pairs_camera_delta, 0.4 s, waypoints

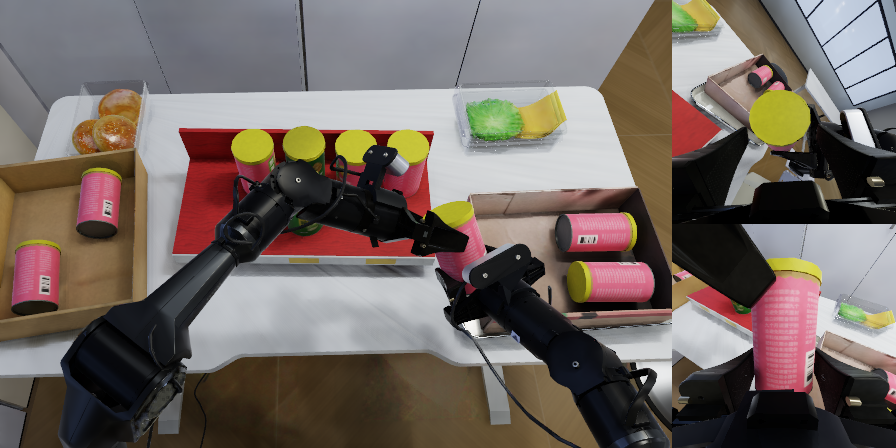R 181 58 723, -36 -41 84, 88 -45 16, 68. L 136 11 689, 89 24 39, 35 20 -91, 90. Camera 846, 0 -48 -88

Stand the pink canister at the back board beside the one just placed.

R: grip=-5 | L: position x=+29 y=+5 z=+14 rotation rx=+0.1 ry=-0.3 rz=-0.5 grip=-5
